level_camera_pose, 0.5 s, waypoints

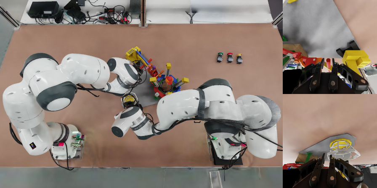R -40 996 304, 24 71 66, -94 1 33, 18. L -16 944 543, 40 83 39, -69 0 72, 29. Camera 1058, 0 94 34, 100 0 0
R490749326524571566406501533018 L496736386540583539431500572029

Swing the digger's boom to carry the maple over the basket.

R488745322524571566406501533018 L496737386540583539431500572029
